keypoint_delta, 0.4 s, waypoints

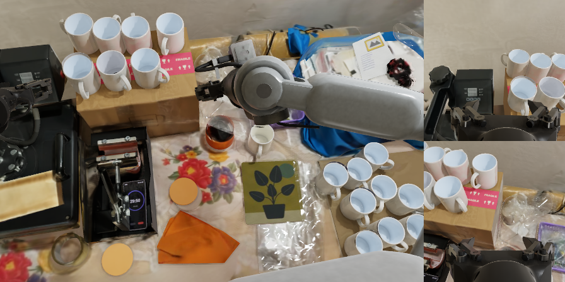R 12 701 475, -25 80 54, 93 4 37, 89. L -397 624 432, -9 64 76, 99 0 12, 89. Camera 1087, 0 91 42, 100 0 0

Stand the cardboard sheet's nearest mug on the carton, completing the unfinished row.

R601497424511501521528494499 L500500500505500501496500500
